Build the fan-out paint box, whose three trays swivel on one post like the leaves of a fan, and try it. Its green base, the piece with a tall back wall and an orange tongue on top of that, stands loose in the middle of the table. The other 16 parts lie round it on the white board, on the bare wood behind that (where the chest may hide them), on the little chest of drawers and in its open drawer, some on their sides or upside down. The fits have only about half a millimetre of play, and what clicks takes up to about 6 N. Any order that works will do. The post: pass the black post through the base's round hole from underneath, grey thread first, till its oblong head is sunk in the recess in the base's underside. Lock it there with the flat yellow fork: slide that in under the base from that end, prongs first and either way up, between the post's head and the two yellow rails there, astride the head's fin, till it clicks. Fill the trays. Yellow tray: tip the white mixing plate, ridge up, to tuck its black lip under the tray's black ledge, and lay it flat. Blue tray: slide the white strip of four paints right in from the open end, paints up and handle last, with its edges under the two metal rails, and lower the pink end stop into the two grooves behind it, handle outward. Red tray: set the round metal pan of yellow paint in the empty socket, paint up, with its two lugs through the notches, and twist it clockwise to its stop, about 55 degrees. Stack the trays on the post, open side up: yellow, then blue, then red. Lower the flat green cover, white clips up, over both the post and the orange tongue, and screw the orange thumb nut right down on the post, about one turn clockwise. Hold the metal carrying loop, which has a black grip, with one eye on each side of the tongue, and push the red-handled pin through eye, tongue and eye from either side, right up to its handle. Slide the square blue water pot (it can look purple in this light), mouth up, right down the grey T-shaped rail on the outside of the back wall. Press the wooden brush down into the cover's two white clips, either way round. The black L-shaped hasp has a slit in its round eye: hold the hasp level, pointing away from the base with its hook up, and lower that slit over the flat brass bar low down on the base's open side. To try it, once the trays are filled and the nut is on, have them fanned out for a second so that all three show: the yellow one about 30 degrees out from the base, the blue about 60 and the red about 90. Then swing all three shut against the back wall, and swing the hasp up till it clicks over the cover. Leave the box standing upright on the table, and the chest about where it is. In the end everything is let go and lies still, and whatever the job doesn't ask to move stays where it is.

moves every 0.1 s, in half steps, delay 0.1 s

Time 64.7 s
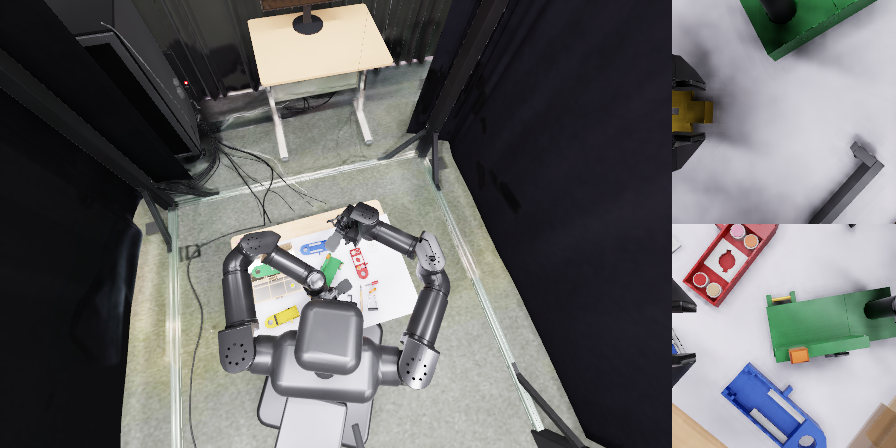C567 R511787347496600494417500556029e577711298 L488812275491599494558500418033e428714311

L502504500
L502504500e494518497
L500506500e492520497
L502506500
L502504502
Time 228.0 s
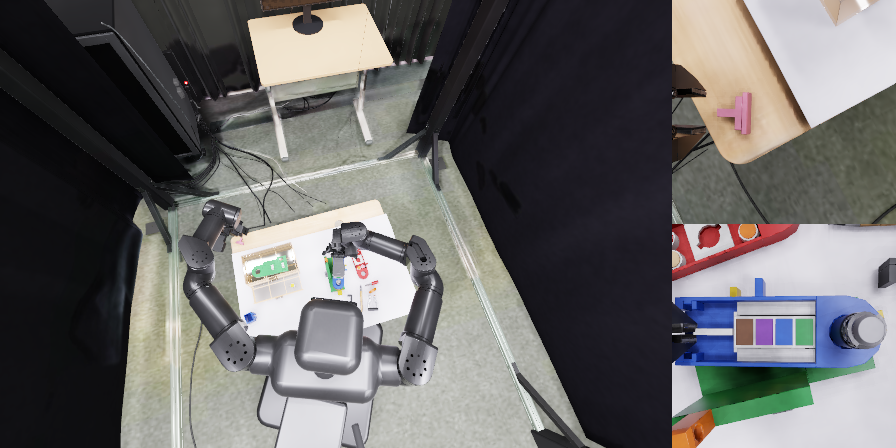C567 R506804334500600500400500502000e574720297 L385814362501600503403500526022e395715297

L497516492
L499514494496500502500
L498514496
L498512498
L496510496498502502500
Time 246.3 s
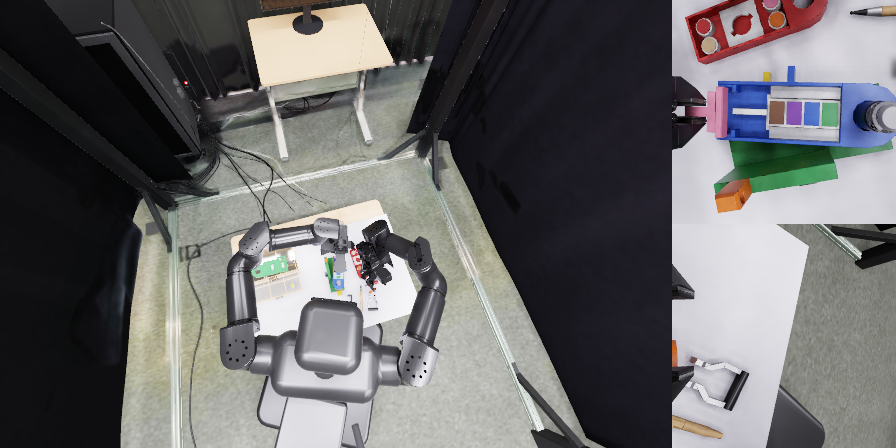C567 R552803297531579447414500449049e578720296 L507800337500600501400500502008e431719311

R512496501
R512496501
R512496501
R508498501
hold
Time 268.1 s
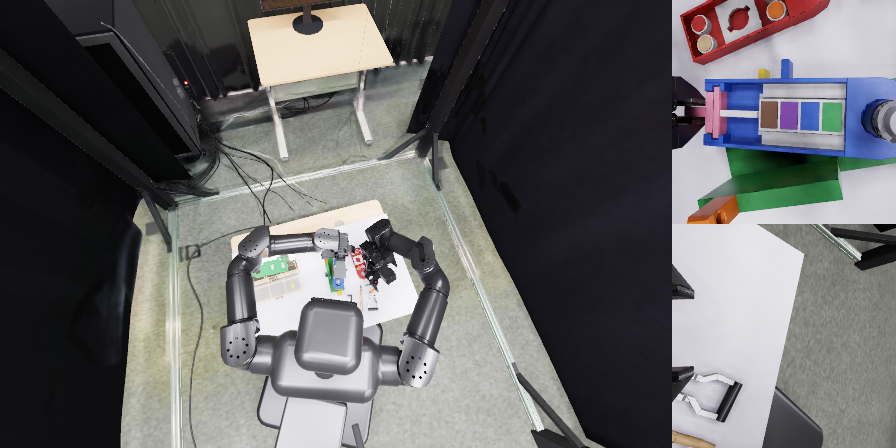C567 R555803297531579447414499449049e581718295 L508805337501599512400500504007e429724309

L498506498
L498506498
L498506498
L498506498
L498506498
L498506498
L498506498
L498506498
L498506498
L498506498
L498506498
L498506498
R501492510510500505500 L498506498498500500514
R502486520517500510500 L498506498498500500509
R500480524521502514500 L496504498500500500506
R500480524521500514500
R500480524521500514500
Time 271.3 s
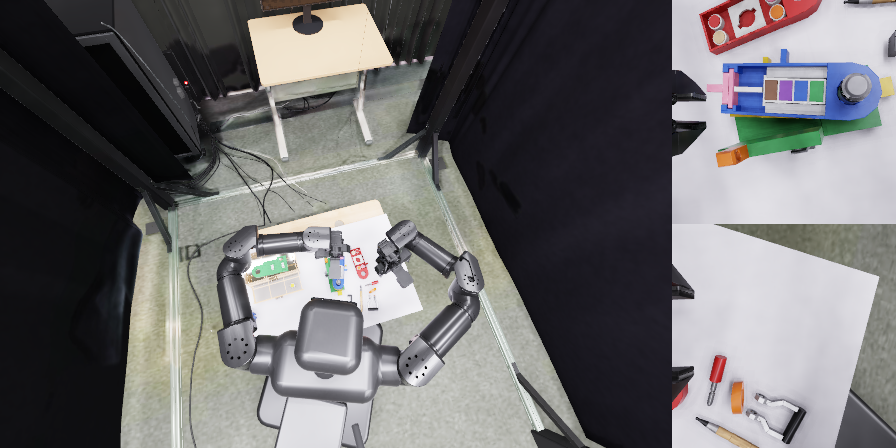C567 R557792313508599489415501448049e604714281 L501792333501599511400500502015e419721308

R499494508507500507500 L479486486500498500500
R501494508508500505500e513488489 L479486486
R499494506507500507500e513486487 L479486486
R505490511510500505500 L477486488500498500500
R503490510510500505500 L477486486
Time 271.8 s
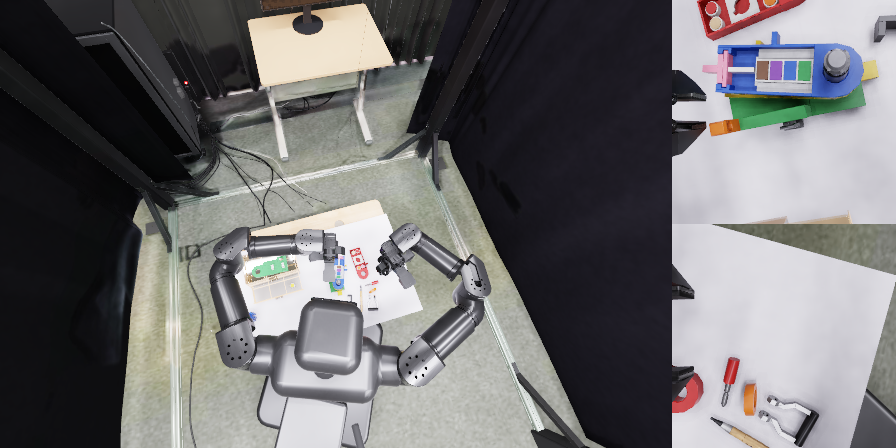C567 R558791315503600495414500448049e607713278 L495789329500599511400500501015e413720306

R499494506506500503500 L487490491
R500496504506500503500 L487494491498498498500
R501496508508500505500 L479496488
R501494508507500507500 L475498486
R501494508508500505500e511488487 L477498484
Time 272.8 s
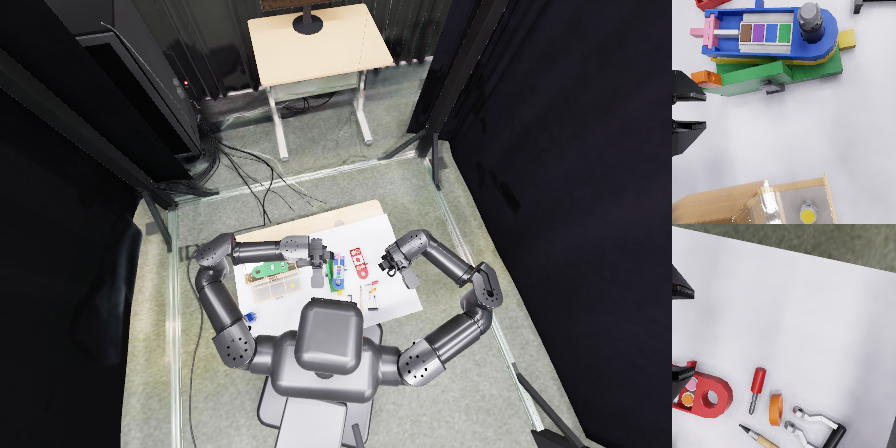C567 R558787320495599509414500449049e612711272 L484788323501599510400501498015e401719301

L477500486
L475500484
Re500488502 L473500483500498500500
Re500486504 L473500483
R504498502 L475500484500498500500
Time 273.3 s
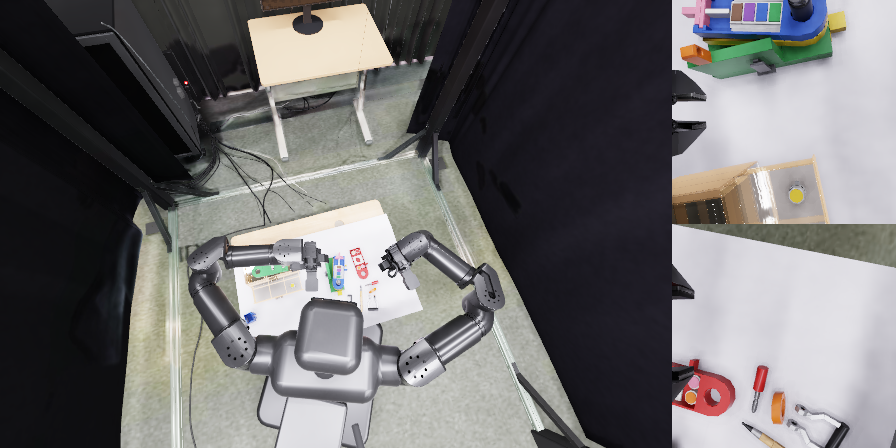C567 R558787319494599509414500449049e613710271 L477788319500600510400500496015e395719297

L475500484
L481500488
L481500488498498500500
L477500486
L475502484
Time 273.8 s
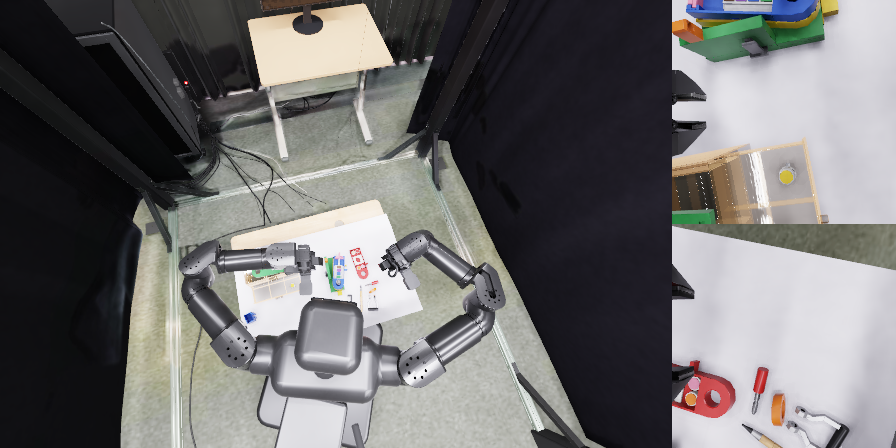C567 R558787320494599509414500449049e613709271 L472788316500600509400500494015e390718293

L476500482498500500500
L476500482
Re498488502 L475500484500498500500
Re498486504 L475500484
L481500486
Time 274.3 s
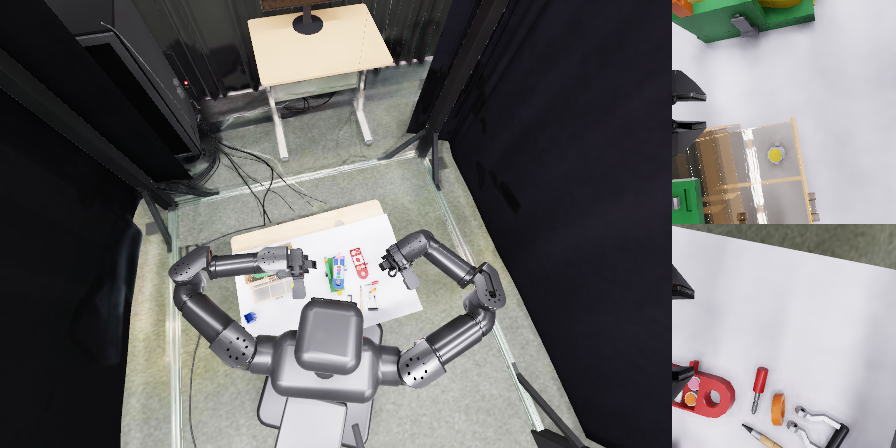C567 R558787320494599509414500449049e613709271 L465788312500600509400500492015e384717287

L483504488498498500500
L479508486
L475508484
L475508484
L475508484500498500500
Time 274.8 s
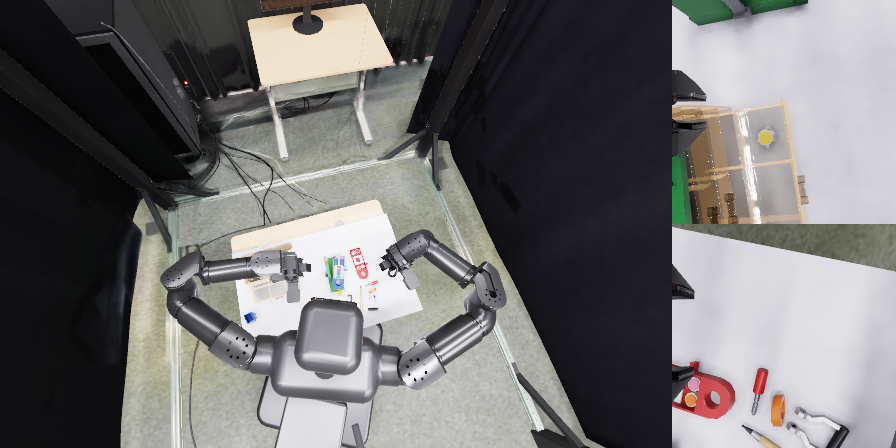C567 R558787320494599509414500449049e612708271 L460789309500600508400501491015e379717282

L477508484
L479508484
L485506489
L491510493
L494516495
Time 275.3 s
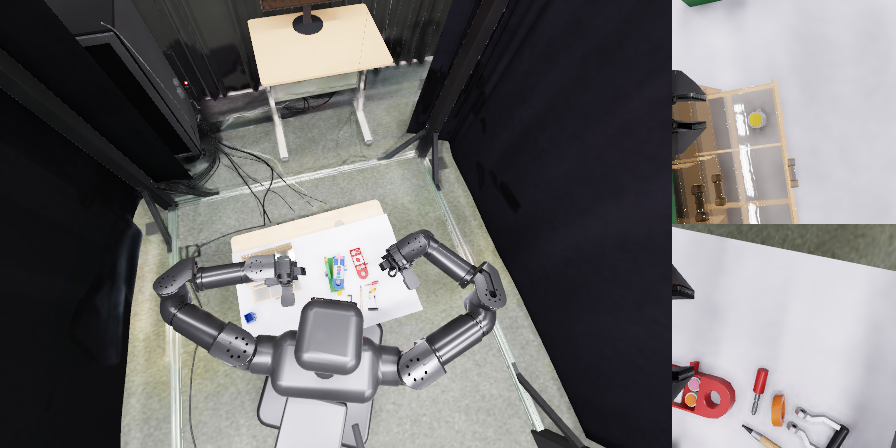C567 R558787320494599509414500449049e612707271 L455791307500600508400501490015e376717278

Re498488502 L494518495
Re498488502 L494516495498498500500
L496514498
L496514500
L496512500
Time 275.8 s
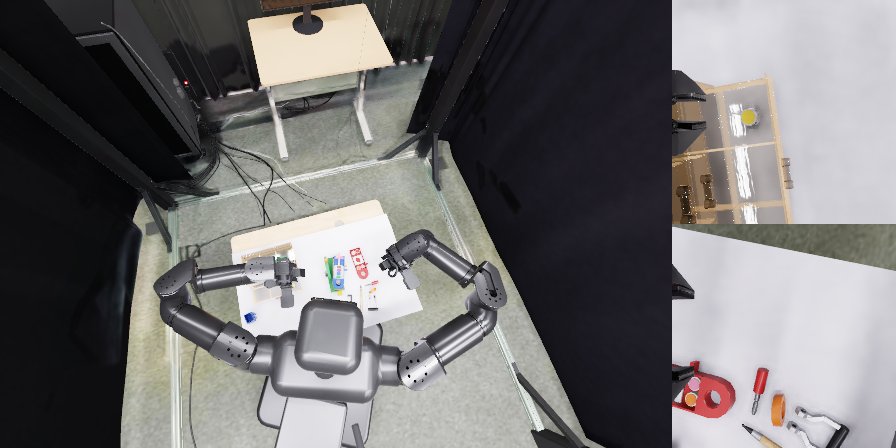C567 R558787320494599509414500449049e612706271 L454795306500600508401501490015e376718277

L496512498
L496510498
L496510498
L496508500
L496508500
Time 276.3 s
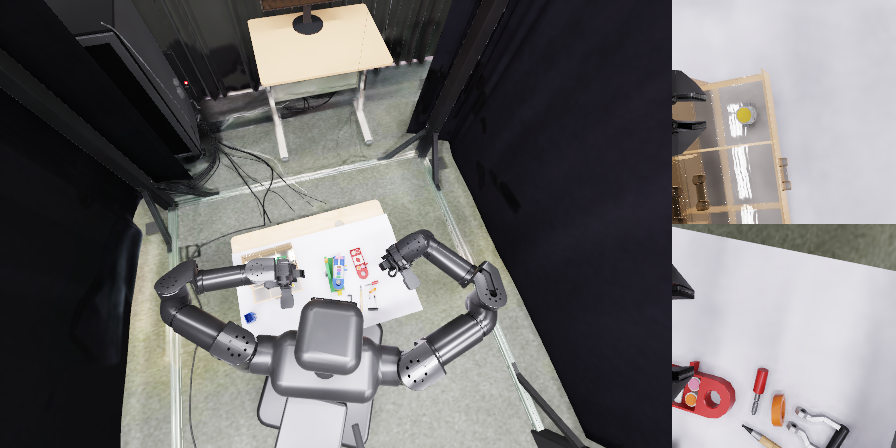C567 R558787320494599509414500449049e612706271 L454798305500600508401501489015e376719276

L496506500
L498506498
L498506498
L498506498
L498504500
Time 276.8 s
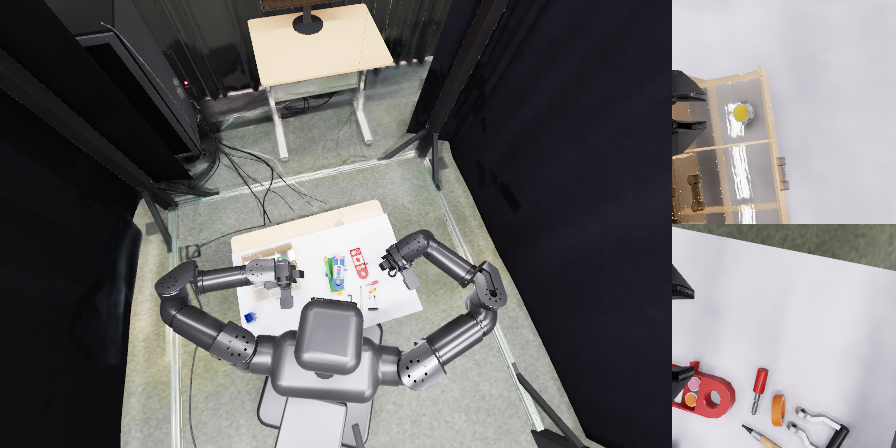C567 R558787320494599509414500449049e612706271 L453799305500600508401501490015e375719276

L498504500
Re498490502 L498506500
Re498488502 L496506500
L496506500
L498506500
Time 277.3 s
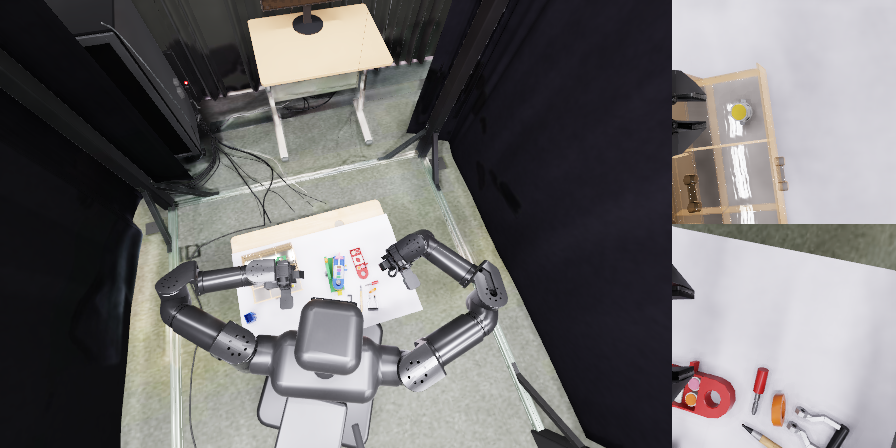C567 R558787320494599509414500449049e612705272 L453800305500600508401501489015e375719276

L498506498
L498504500
hold
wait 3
R489512485487500493506
R481522470475500484506
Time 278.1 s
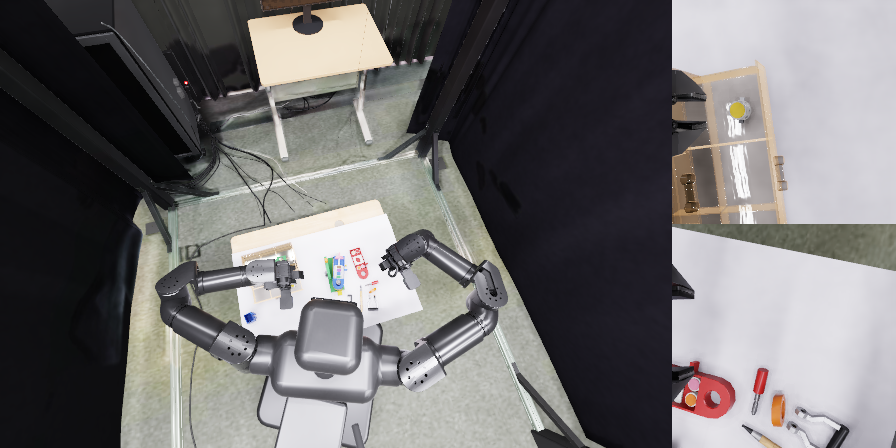C567 R557788318496600506414500449051e610705274 L453801305500600508401501489015e375720276

R477530464470498481500
R481530466470498481500
R481530466470500481500
R481530466470500481500
R483530466470500479500
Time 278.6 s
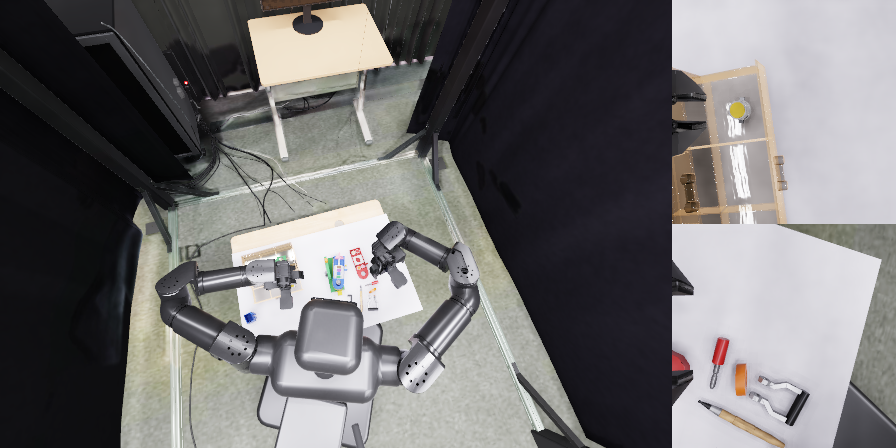C567 R551795309512597478414499448055e595705288 L453801305500600508401501489015e375720276

R483530468470500479500
R485528470474500481500
R489526473477500484500
R492522477481500486500
R497514488489500493500
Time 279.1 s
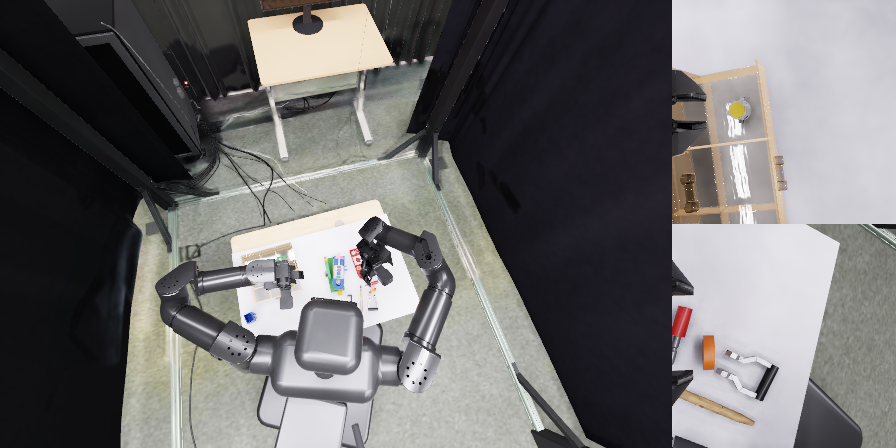C567 R546801302525587458414500449055e578708297 L453801305500600508401501489015e375720276

R497512490491500493500
R493510487489500493500
R493512485489500493500
R497512488490500495500
R497510488490500495500
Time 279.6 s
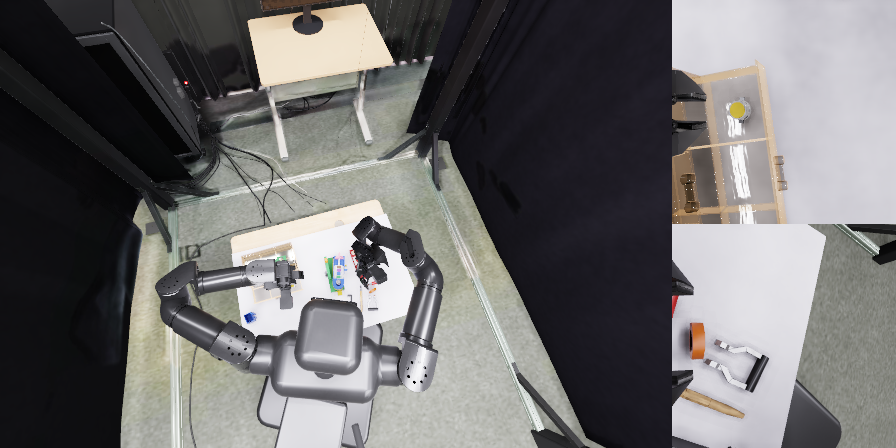C567 R545803299529582451414500449055e570711300 L453801305500600508401501489015e375720276

R495510487491500493500
R497510490494500495500
R501506494
hold
Re504512498
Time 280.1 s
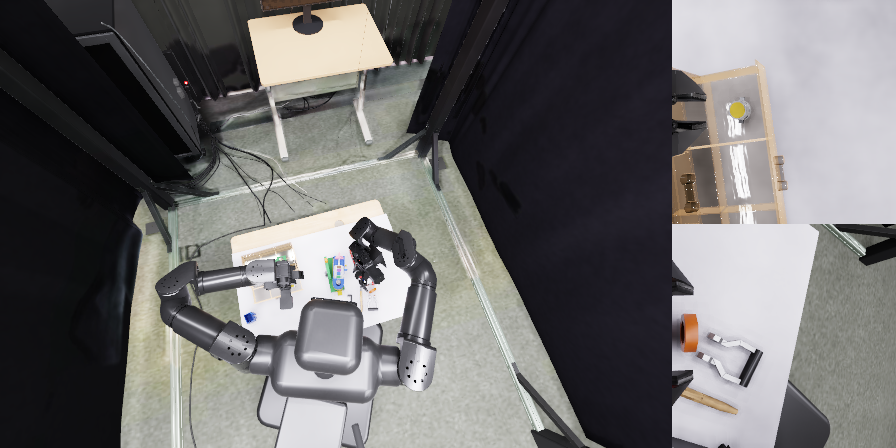C567 R544804298531579448414500449055e566713301 L453801305500600508401501489015e375720276

Re504512498
R496502498
R496502498
hold
hold
R501506494498500500490 L500504496500498500513
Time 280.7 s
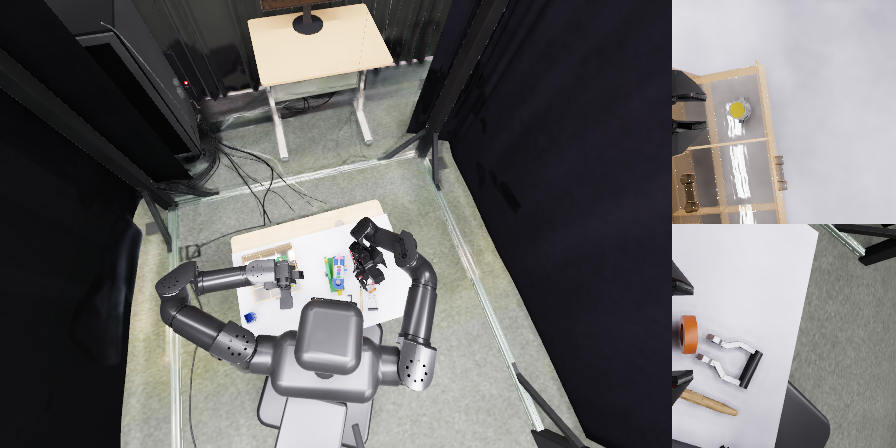C567 R544804298531579448414500449055e567714300 L453801305500600508401501489015e375720276

R503512490498500500490 L503510492500496502513
R505514488500500500493 L503512490498496502509
R505512488 L505510490498496500500
R503508490 L503508492
R503508490e517522494 L503508490500498500500
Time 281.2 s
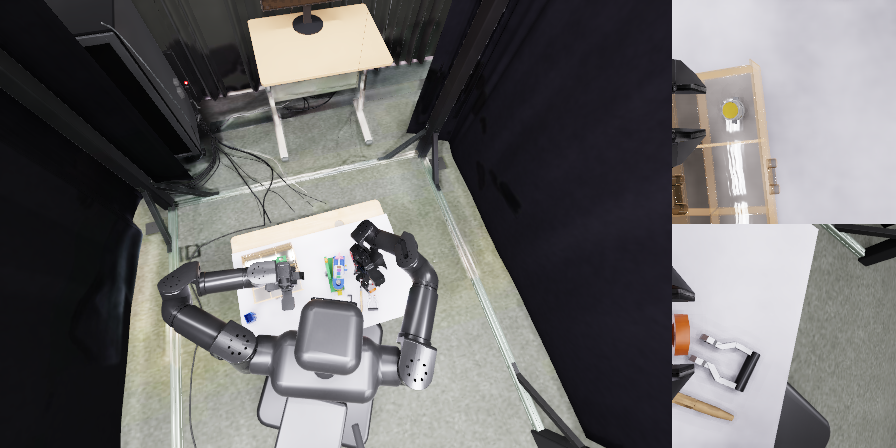C567 R545807296532579448414501449046e569716300 L453803304499600507401500486028e376721276

R503508492e517524492 L503508492500496500500
R499508490 L503506494
R497504494 L503506494
L505506494500498500500
L505506492
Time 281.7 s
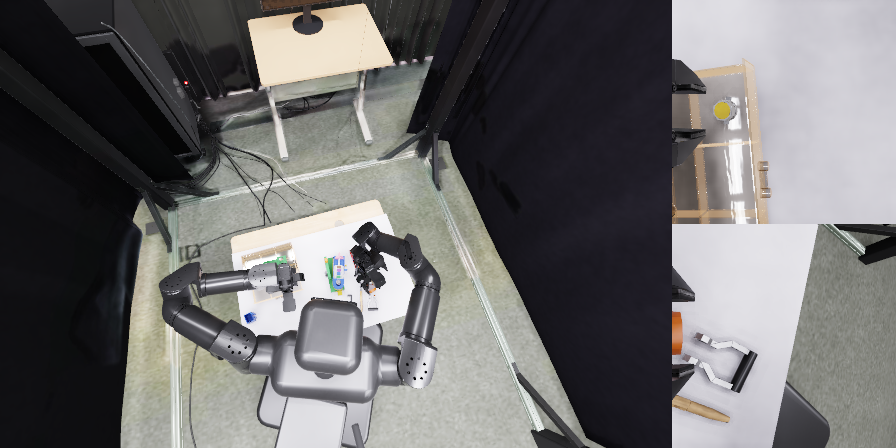C567 R546808294531579448414500449046e572718299 L453805302499600507401500483028e376722276

L503504494
Re507514495 L503504494498498500500
Re509516495 L502504496
R496502496 L502504496
L500504496500498500500
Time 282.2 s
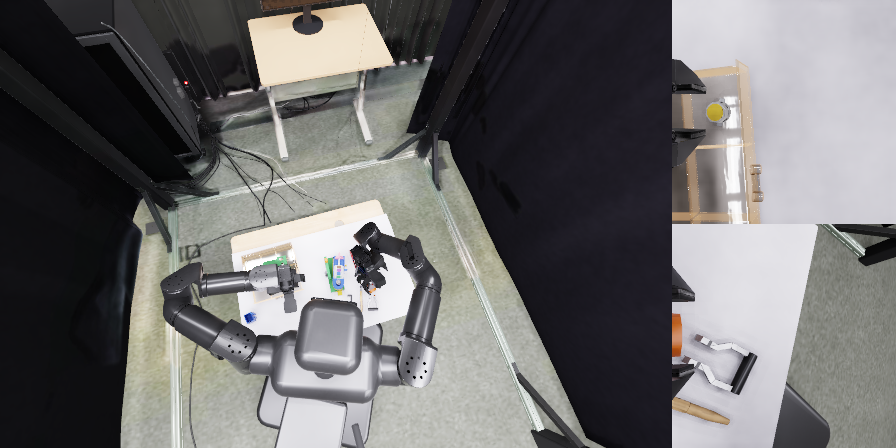C567 R546808294532579448414500449046e573719298 L454806301499600506402500482028e376723276

L502506496
L503506494
L503504494500498500500
L502504496
L502504496
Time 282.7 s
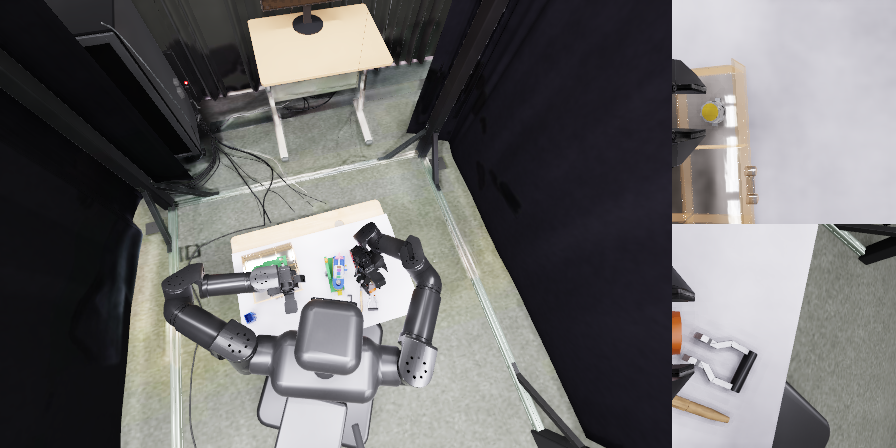C567 R546808294531579448414500449046e573720298 L454807301499600507402500481028e376723276

Re507514495 L502504496500498500500
Re507516495 L502504496
L502502496
hold
hold
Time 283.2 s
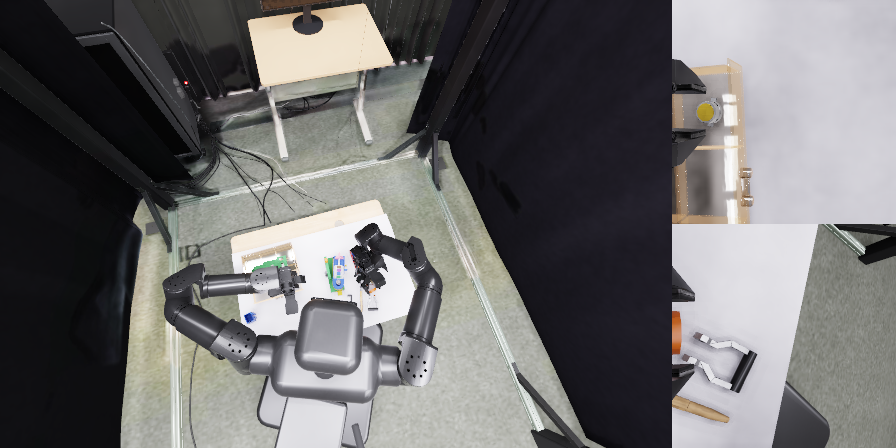C567 R546808294531579448414500449046e574722297 L454808300498600507402500480028e377724276

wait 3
R500504500 L500504498
R500510500 L500510498
R502512502 L500512500
R500510500 L498510502
R498510500 L500508502
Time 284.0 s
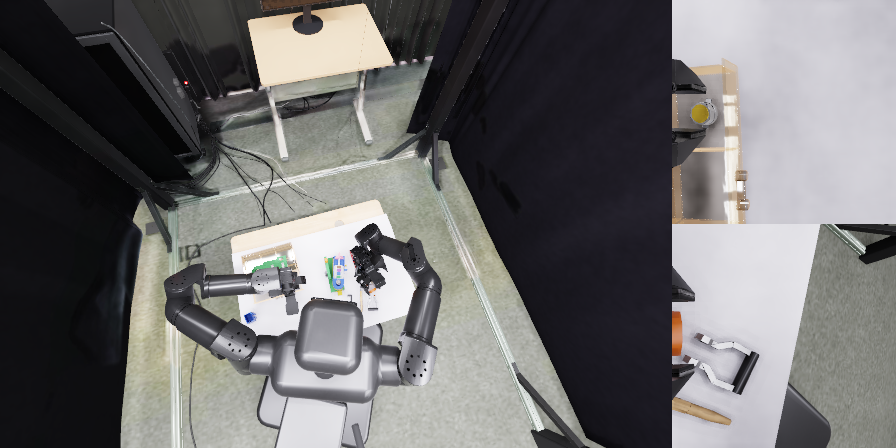C567 R546810294531579447414500449046e574723297 L454810300499600507402500480028e377724276

R498508500 L500508500
R500508500 L500508500
R500508500e503518494 L498508500
R498506500e503518494 L500506502
R496506498 L500506502
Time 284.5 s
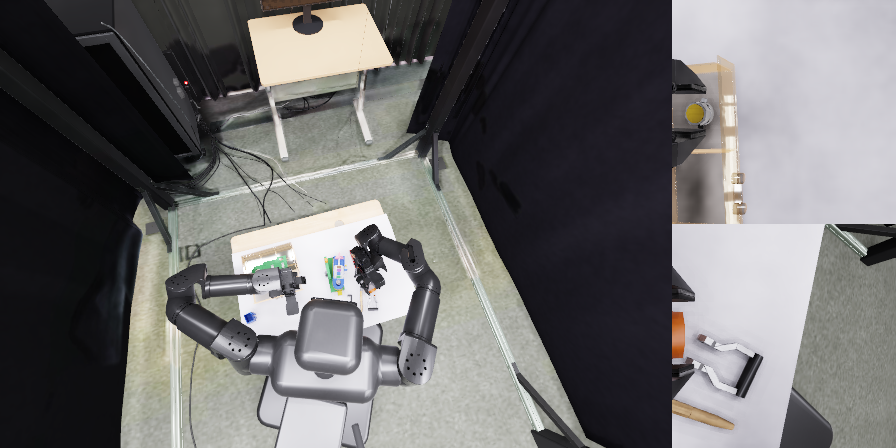C567 R546812294532579448414500449046e573725296 L454811300499600507402500480028e377725277

R500504500 L500504502
R502504500 L498504500
R500506500 L500506502
R500506500 L500506502
R500506500 L500506502
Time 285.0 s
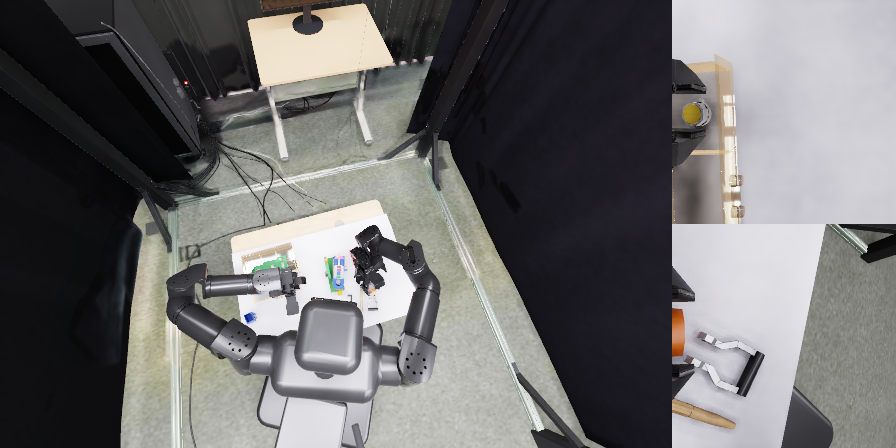C567 R546813294531579447414500449046e574727296 L455812300499600507402500480028e378726277

R500506500 L498506500
R500506500 L498506500
R498506500 L498504500
R498506502 L500504502
R500504500 L500504502
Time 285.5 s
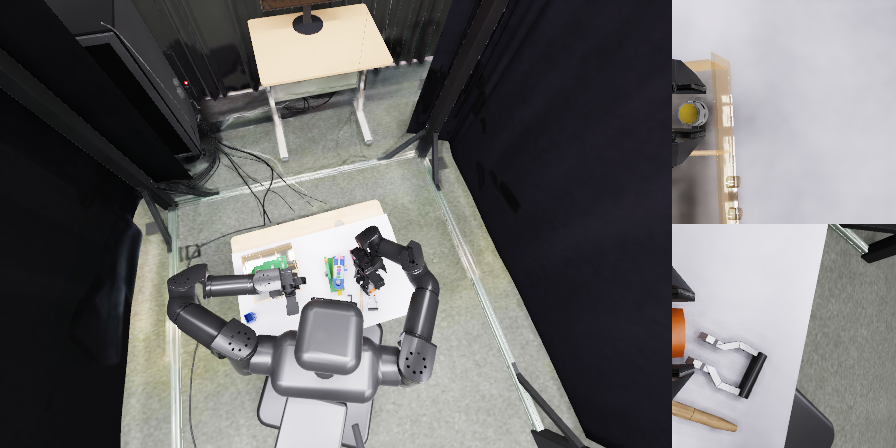C567 R546814294531579447414500449046e573728296 L454813300499600506402500480028e378726277

hold
hold
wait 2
L500502500500498500494
L500500500500498500494
L500500500500500500488
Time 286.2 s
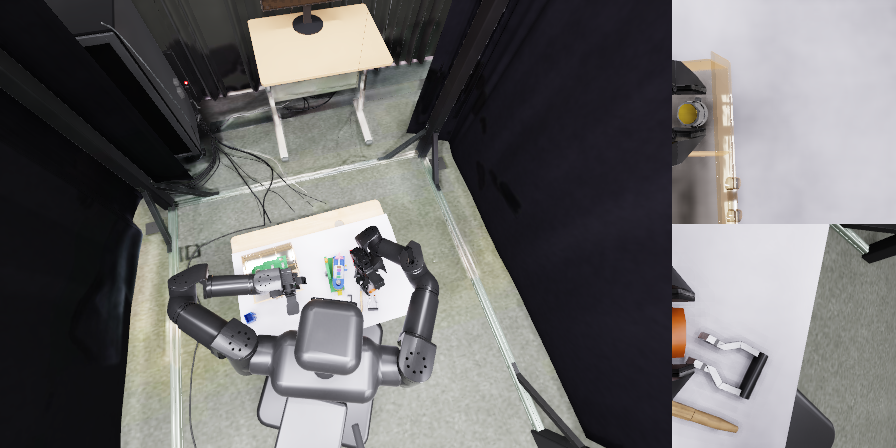C567 R546814294531579447414500449046e573728295 L454814300498600507402500479024e378726277

L500500500500500500488
L500500500500500500489
L500500500500500500490
L500500500500500500494
L500500500500500500494
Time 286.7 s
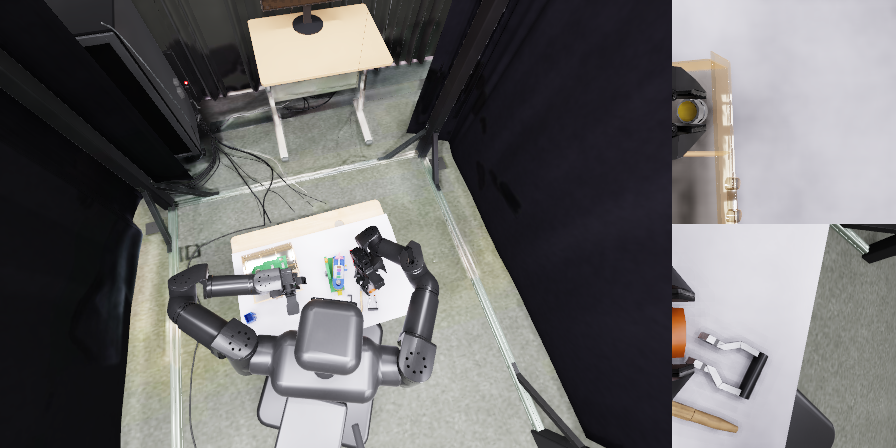C567 R546815294531579447414500449046e573728295 L454814300498600507402500479020e378726277

L500500500500500500494
L500500500500500500504
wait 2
R500500500500498500460
R500500500500498500460
R498500502500500500466
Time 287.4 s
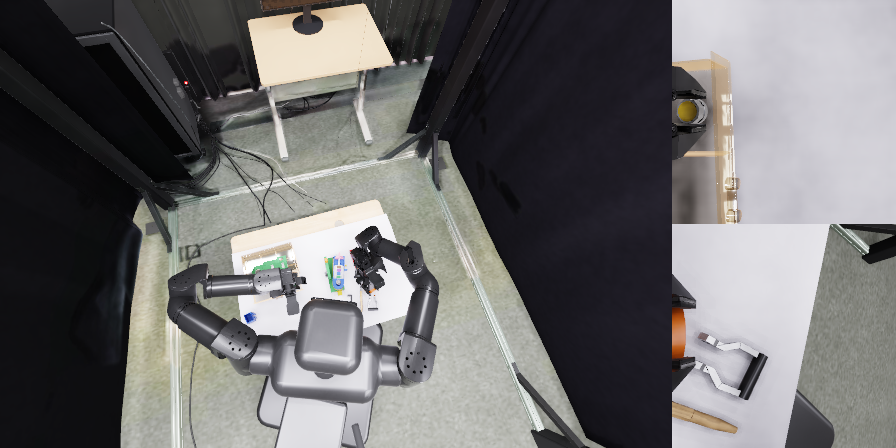C567 R546814294532579448414500448035e573728296 L454814300498600507402500479020e378726277

R498500502500500500466
R498500500500500500466
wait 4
R501474510506502499490
R502446518512506499490
R506454541526508499490
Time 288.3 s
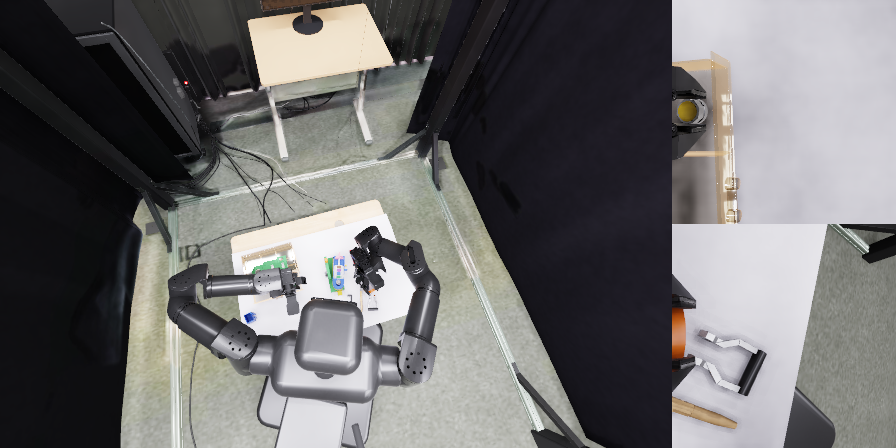C567 R545810295531581450413502450035e576725295 L454814300498600507402500479020e378726277

R507476553535512495490
R501486552534514497490
R501488552534514499490
R501490552536516501490
R501492552536516501490
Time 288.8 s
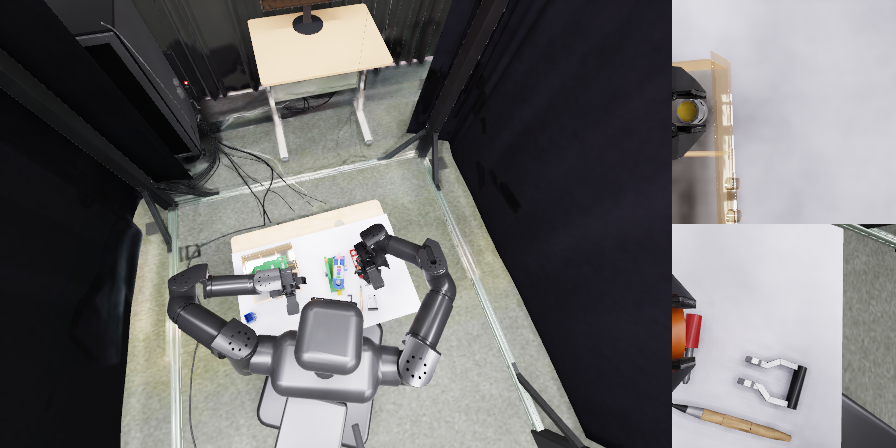C567 R547807308528592473408518465035e586717293 L454814300498600507402500479020e378726277

R503494551534516503490
R503494551534516503490
R503498551534516503490
R501500550534514505490
R501504548533516507490
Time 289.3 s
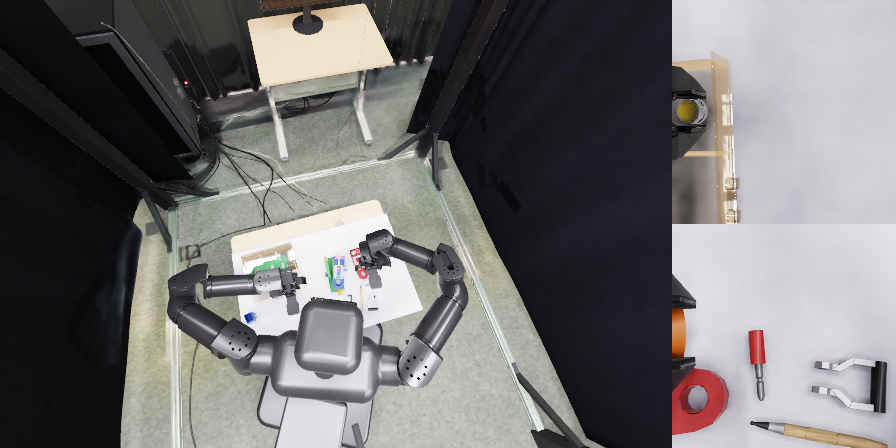C567 R548807322524597500404524486035e595715287 L454814300498600507402500479020e378726277

R502506546531516507490
R502508544531516507490
R502508544531516509490
R504510543531516511490
R504512545531516511490
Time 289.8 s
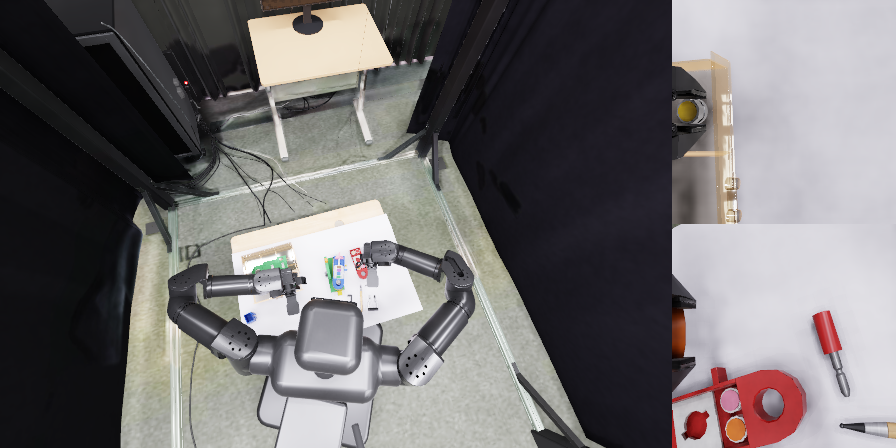C567 R549809335519595526402517507035e601718282 L454814300498600507402500479020e378726277

R504514541527514511490
R503512532521512510490
R504510524517510508490
R501506512510506503490
R501506510508504503490
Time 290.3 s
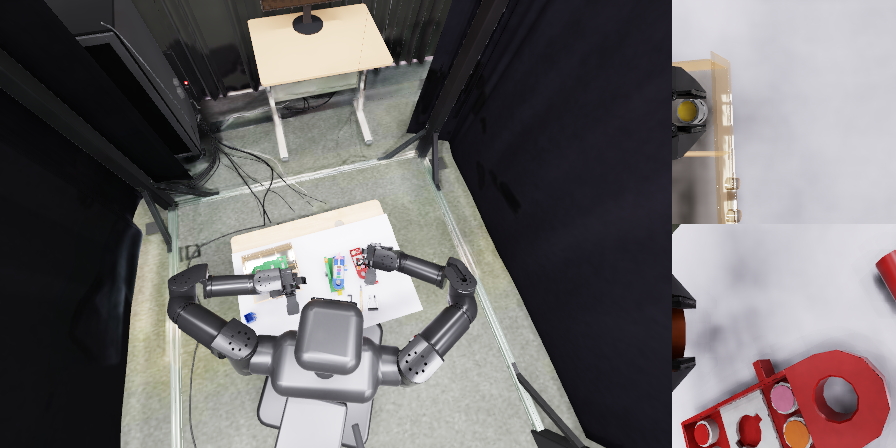C567 R549811343515590541402508519035e604722279 L454814300498600507402500479020e378726277

R500502516512504505490
R501504514510504505490
R503506512508504505490
R503504514510506505490
R505504515510506503490
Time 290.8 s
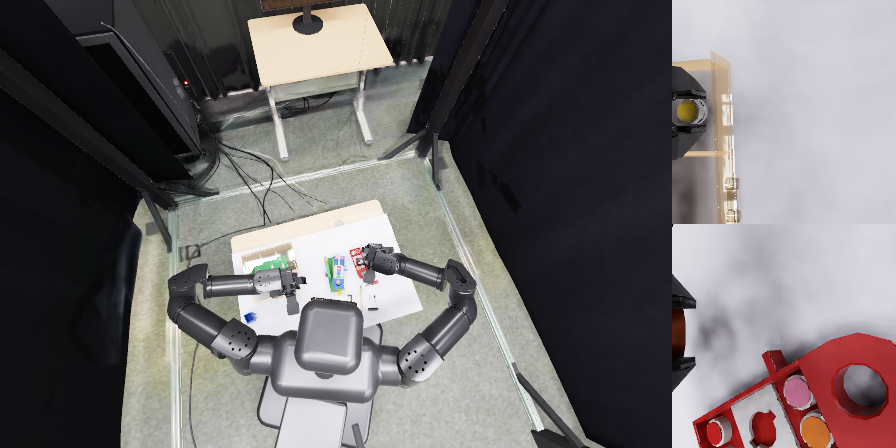C567 R550811347513586549403502523035e604724277 L454814300498600507402500479020e378726277

R501504508506504503490
R500502504
hold
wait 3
R500506500
R500512500502498500490
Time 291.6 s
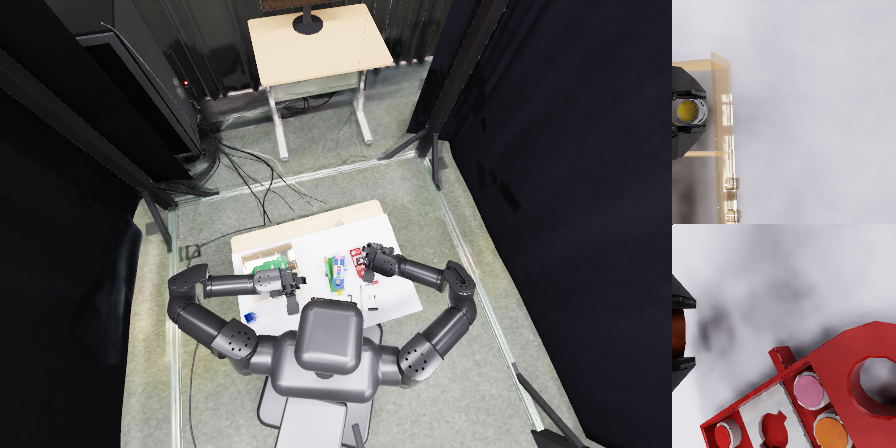C567 R550812349513585551403500525035e604725277 L454814300498600507402500479020e378726277

R502514498
R502516496
R502516498
R502514498
R502508496
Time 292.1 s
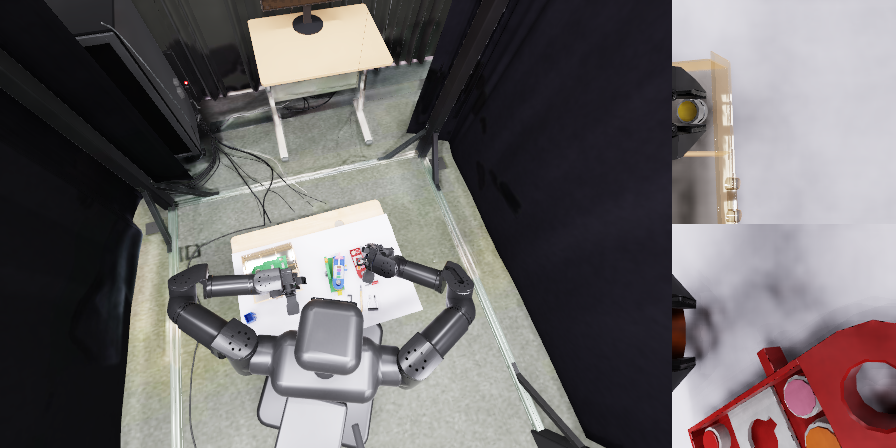C567 R550815349513585552403499524035e604726277 L454814300498600507402500479020e378726277

R500504498
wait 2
R502502498
R502502496
hold
R502502498502500498514
R502502500502500498512
R500502496498500500510
hold
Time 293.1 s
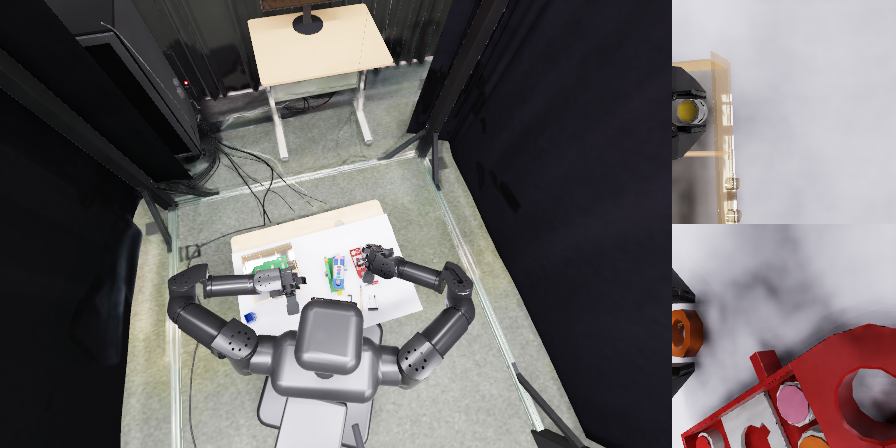C567 R550816349513584552403500524045e604727277 L454814300498600507402500479020e378726277

hold
hold
hold
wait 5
R499466492500500500530
R496434483500500500530
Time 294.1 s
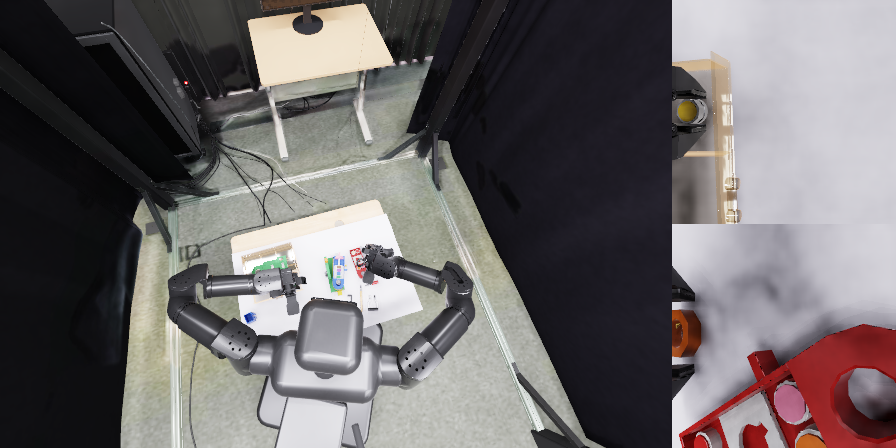C567 R550814347514585551403501525054e605725277 L454814300498600507402500479020e378726277

R484430478496492500521
R479444472488484499506
R475470467482480496500
R475486469480476496500
R471498465480474498500
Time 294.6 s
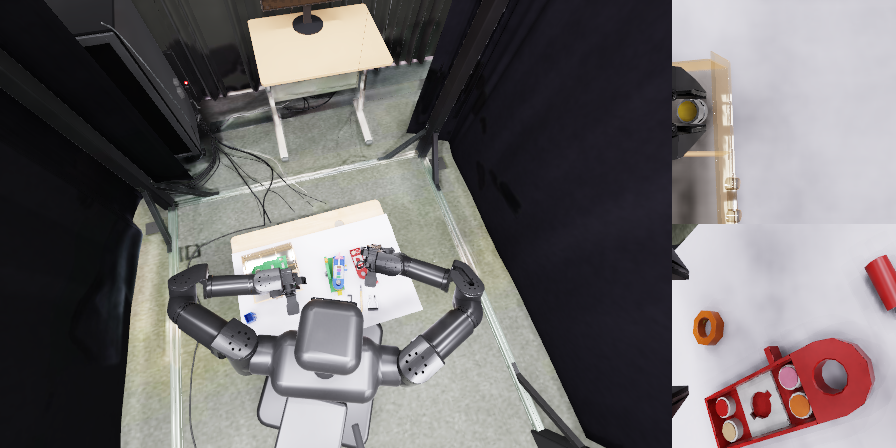C567 R545803339509591541401505510075e607719277 L454814300498600507402500479020e378726277

R473500465480474498500
R474502461480474500500
R473500463480474500500
R486500481488486499500
R487500485490486501500
